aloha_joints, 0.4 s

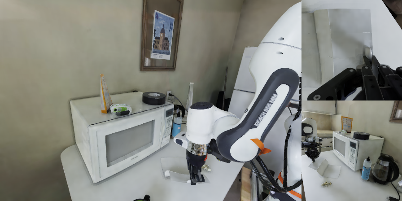R joints 17 -5 1 -167 -7 158 -16, 304 95 102, -6 -6 -100, -64 77 -1, 9. Camera 226 544 580, 56 -77 -31, -80 -60 6
[0.297, -0.088, 0.009, -2.914, -0.127, 2.760, -0.279, 0.10]

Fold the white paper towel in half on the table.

[0.280, -0.577, 0.040, -2.897, -0.023, 2.262, -0.393, 0.00]
